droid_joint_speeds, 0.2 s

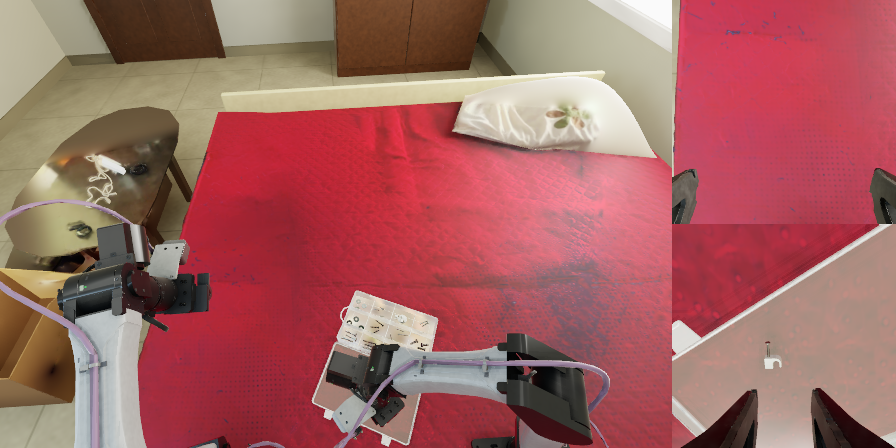R joints 69 105 66 -50 0 -55, 114 -14 54, 1 1 -100, 83 55 1, 27. L joints 13 75 91 -80 7 11, 273 353 317, 46 -1 -89, 0 -100 1, 90. Camera -67 56 907, 64 -1 -76, -6 -100 -3

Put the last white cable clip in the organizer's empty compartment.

[0.00, 0.02, 0.03, -0.03, 0.01, 0.01, 0.69, 0.00, 0.00, 0.00, 0.00, 0.00, 0.00, 0.00]
